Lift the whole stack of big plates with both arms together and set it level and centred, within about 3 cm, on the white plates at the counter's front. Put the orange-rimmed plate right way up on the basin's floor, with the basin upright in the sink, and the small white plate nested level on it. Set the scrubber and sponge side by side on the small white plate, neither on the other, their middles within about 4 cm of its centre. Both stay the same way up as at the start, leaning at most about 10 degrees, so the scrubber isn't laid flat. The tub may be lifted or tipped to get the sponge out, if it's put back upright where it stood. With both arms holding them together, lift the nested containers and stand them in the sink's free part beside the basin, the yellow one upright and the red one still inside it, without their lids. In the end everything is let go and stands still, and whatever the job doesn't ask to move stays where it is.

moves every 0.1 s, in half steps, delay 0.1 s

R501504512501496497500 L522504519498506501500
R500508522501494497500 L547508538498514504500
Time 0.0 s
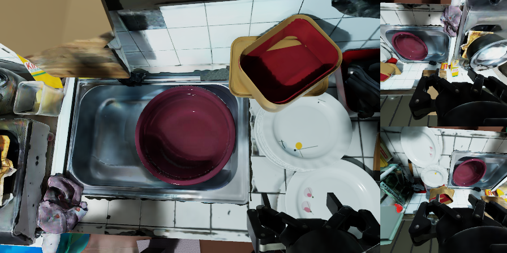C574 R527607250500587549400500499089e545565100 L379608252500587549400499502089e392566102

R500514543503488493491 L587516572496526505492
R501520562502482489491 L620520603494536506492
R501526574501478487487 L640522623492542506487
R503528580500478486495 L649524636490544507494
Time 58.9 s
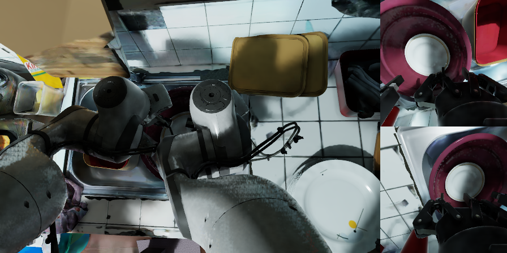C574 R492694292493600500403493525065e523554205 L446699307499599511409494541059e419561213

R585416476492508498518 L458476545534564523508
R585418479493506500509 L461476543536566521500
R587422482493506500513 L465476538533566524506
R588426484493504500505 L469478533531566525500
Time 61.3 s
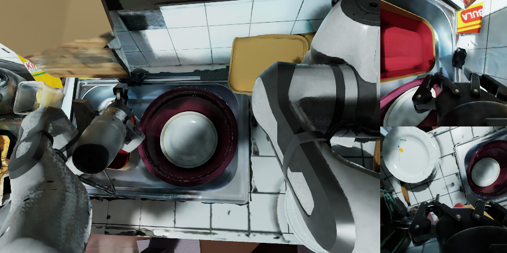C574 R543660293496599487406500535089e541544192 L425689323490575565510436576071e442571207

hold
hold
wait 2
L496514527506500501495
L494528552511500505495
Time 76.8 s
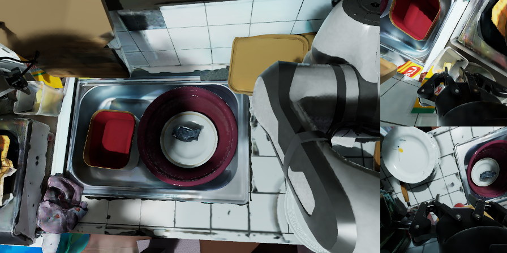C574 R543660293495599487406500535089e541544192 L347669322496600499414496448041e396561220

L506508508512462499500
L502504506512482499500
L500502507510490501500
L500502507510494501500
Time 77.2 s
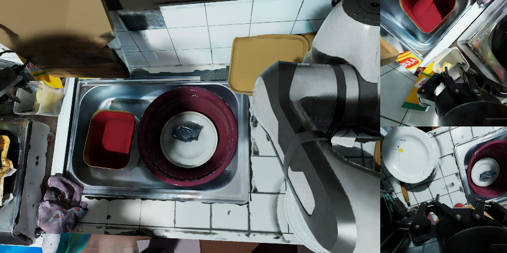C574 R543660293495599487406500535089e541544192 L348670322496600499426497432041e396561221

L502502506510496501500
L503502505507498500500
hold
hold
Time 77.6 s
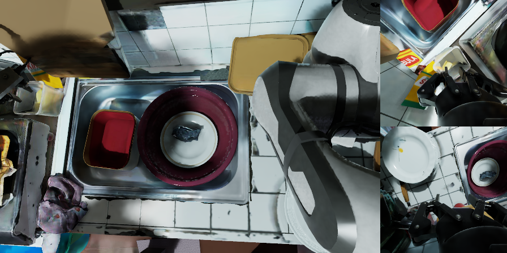C574 R543660293495599487406500535089e541544192 L348670323496600503428499430041e397561220

hold
hold
hold
hold
hold
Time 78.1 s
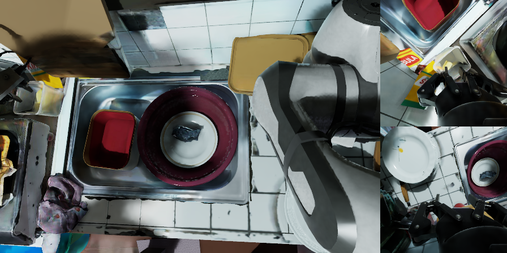C574 R543660293495599487406500535089e541544192 L348670323496600503428499430041e398561220

L500524500497502495500
L499548503492500491500
L497568502489500488500
L493580504487500487500
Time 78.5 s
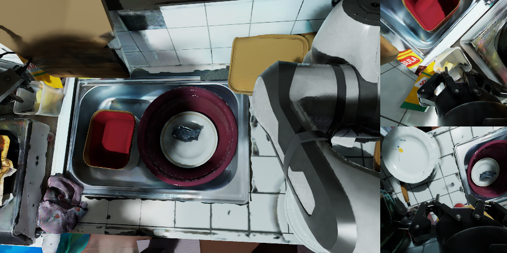C574 R543660293495599487406500535089e541544192 L348673323498600503428501431041e397562221

L493576507487500492500
L495568511489500495500
L501560512493500497500
L501556512495502496500
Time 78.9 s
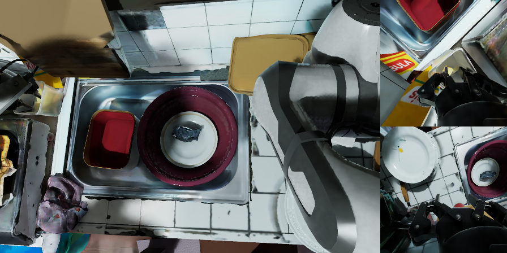C574 R543660293495599487406500535089e541544192 L348683322501600499428500430041e396567226

L499554513
L495556513
L493544514
L497534509
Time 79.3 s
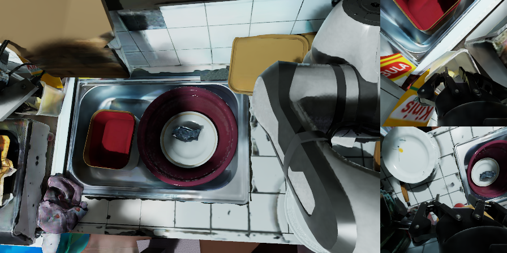C574 R543660293495599487406500535089e541544192 L348688322502600498428500431041e396569228

L498530508497500499522
L498522511500500500522
L498516511500500500521
L498518508499500498520
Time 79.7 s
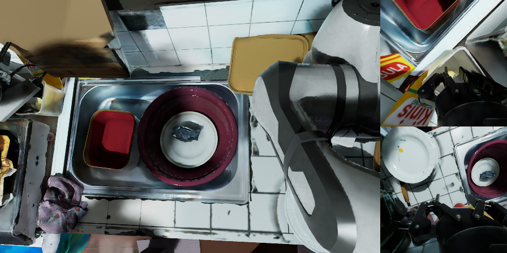C574 R543660293495599487406500535089e541544192 L348690322502600498428500431042e396570229

L497518507499500498519
L499518506497500499519
L499518503498500501519
L501518502497500502519
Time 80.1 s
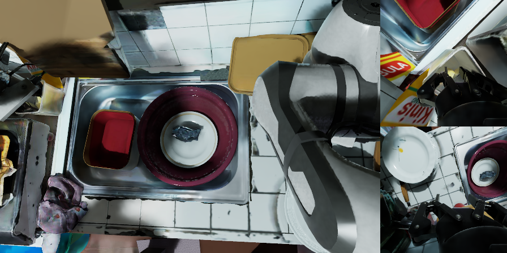C574 R543660293495599487406500535089e541544192 L347690323503600499428501431043e395571229

L503518501497500502519
L503518501497500502519
L502518499497500502519
L502518499496500501519
L502518499496500501519
L502518499496500501519
L503518498496500501519
L503518498496500501519
L503518498496500501519
L503518498496500501518
L503518498496500501518
L503518498496500501518
L503518498496500501518
L503518498496500501518
L503518498496500501518
L503518498496500501518
L502496496496500501518
L502474496496500501518
L504450495496500501518
L504430492496500501518
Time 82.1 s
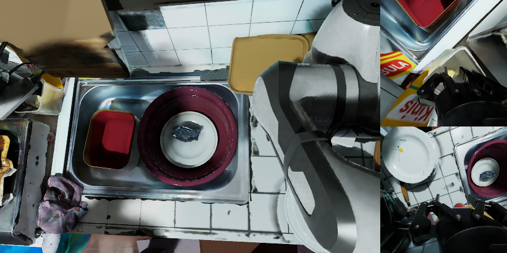C574 R543660293495599487406500535089e541544192 L347689324503600500428502431045e395571229

L503412486496498501517
L504400481494498502514
L512388475499498503513
L520382472506498506513
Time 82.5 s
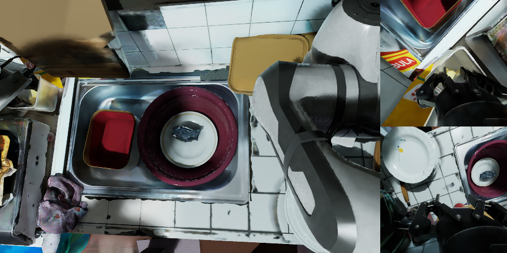C574 R543660293495599487406500535089e541544192 L347681326503600501427503431049e395568227

L527386465513498508513
L534394458519496511513
L538406455528496513513
L540418452532496512513
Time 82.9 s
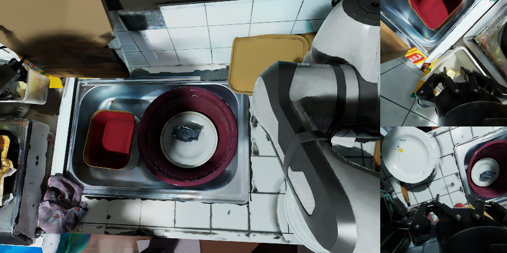C574 R543660293495599487406500535089e541544192 L350665327497599512427506432050e397558217

L534444451523496506513
L525466452513498501513
L513480458504498499513
L502486467501496502513
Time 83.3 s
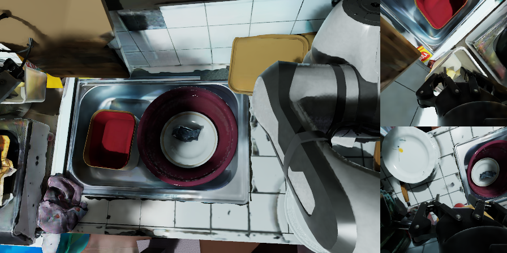C574 R543660293495599487406500535089e541544192 L354659324495597522427511433050e398551208

L500488476499496503513
L501488480499498503513
L504488485500498500513
L502490489500498500513
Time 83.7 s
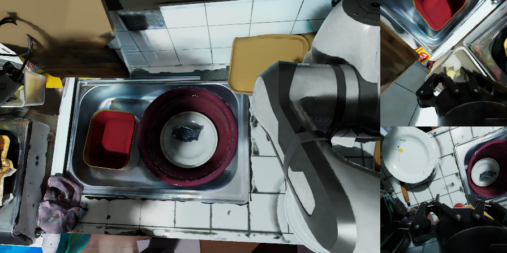C574 R543660293495599487406500535089e541544192 L354659322493597522427510432050e398550206

L500492493500498500513
L498496497500500500513
L498500501500500500513
L498502504500500500513
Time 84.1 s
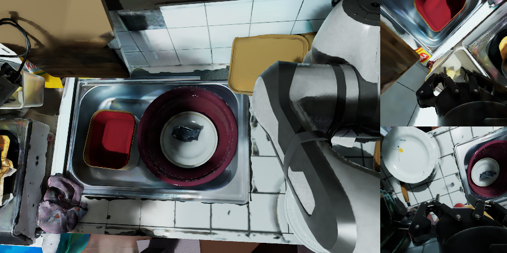C574 R543660293495599487406500535089e541544192 L354657321494597522428511432050e397549204

L498502504500500500513
L498502504500500500513
L498502504500500500513
L498502504500500500513
L498502504500500500513
L498502504500500500513
L498502504500500500513
L499502506517500508513
L497502507533500514513
L503504501544500516513
L511502488546502515513
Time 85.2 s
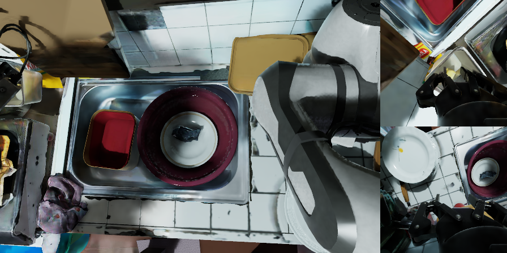C574 R543660293495599487406500535089e541544192 L352658324486593535427514433050e398548203

L517498479517502500513
L519496475488502489513
L516488484466502482513
L511484491454502478513
